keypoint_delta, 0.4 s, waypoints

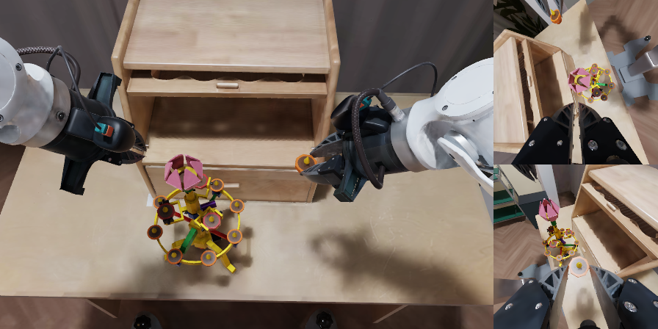R 95 495 301, -59 77 26, 41 1 91, 34. L -155 448 295, 35 89 28, -28 39 -88, 6. Camera 861, 0 85 52, 100 0 0

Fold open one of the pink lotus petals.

R500500500514500531486500469 L538501511493504490493510482
